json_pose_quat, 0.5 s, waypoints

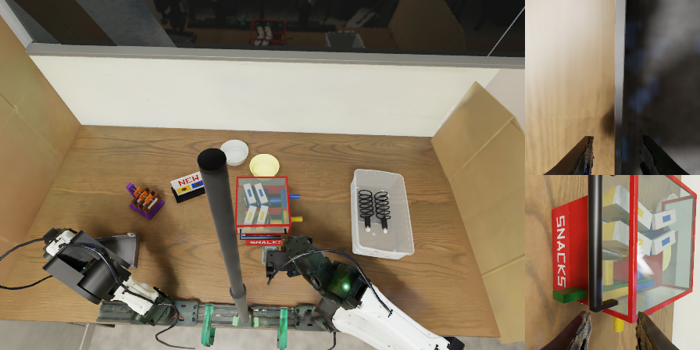R 170 -105 214, 65 38 -66, 70 4 71, 29. L 122 473 25, 0 0 -100, 99 16 0, 30. Camera -112 -36 1008, 54 0 -84, 3 -100 2
{"right": {"position": [0.170, -0.105, 0.214], "rotation": [0.143, 0.575, 0.705, 0.390], "gripper": 0.029}, "left": {"position": [0.122, 0.473, 0.025], "rotation": [0.000, 0.649, 0.761, -0.003], "gripper": 0.030}}

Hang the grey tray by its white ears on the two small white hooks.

{"right": {"gripper": 0.030}, "left": {"position": [0.122, 0.474, 0.027], "rotation": [0.000, 0.653, 0.758, -0.003], "gripper": 0.000}}
